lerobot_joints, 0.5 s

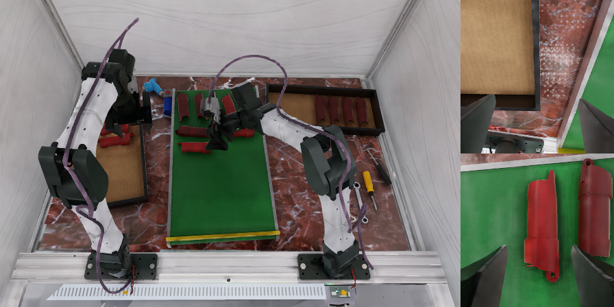R joints 32 120 91 -17 -48 -37, 378 65 104, 0 87 -49, 100 -1 -2, 59. L joints -5 105 104 -76 -3 -14, 354 279 183, 23 3 -97, 16 -99 0, 74. Camera -182 6 952, 51 -1 -86, 0 -100 1
{"right_j1.pos": 32.1, "right_j2.pos": 120.3, "right_j3.pos": 90.5, "right_j4.pos": -17.1, "right_j5.pos": -47.9, "right_j6.pos": -36.5, "right_grip.pos": 66, "left_j1.pos": -5.2, "left_j2.pos": 104.9, "left_j3.pos": 104.2, "left_j4.pos": -76.4, "left_j5.pos": -3.5, "left_j6.pos": -14.0, "left_grip.pos": 83}

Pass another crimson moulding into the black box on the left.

{"right_j1.pos": 32.4, "right_j2.pos": 122.4, "right_j3.pos": 85.9, "right_j4.pos": -9.8, "right_j5.pos": -47.8, "right_j6.pos": -36.3, "right_grip.pos": 67, "left_j1.pos": -5.2, "left_j2.pos": 104.9, "left_j3.pos": 104.2, "left_j4.pos": -76.4, "left_j5.pos": -3.5, "left_j6.pos": -14.0, "left_grip.pos": 83}
